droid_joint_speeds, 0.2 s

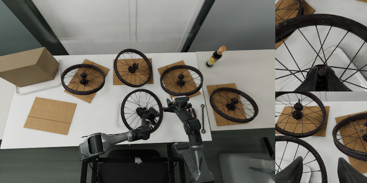R joints 8 51 -52 11 45 -1, 265 -231 310, 76 21 -62, 15 -98 -15, 45. L joints -77 108 -80 51 56 -61, 239 -95 167, 70 -13 -70, -54 -73 -41, 9. Camera 0 -10 1193, 34 -2 -94, -3 -100 1

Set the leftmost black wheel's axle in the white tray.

[0.00, 0.00, 0.00, 0.00, 0.00, 0.00, 0.56, 0.00, 0.05, 0.06, 0.06, -0.06, -0.10, 1.00]
